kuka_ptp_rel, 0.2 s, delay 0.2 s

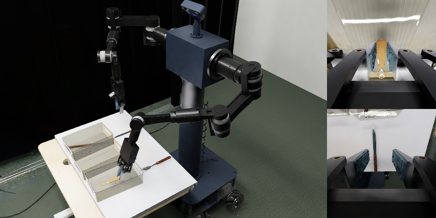R joints -2 47 -97 88 89 59, 424 -238 174, 1 0 -100, -9 -100 0, 43. L joints 16 85 -48 116 -62 -42, 648 120 45, 37 -5 -93, 12 99 0, 18. Torso joints 189. Base. Camera 1209 1198 1280, -51 -65 -56, -79 62 0

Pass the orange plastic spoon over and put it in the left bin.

R: GRIP(44.9)
L: PTP_REL {A1 0.34, A2 0.22, A3 0.48, A4 0.30, A5 0.40, A6 0.09}
L: GRIP(0.2)
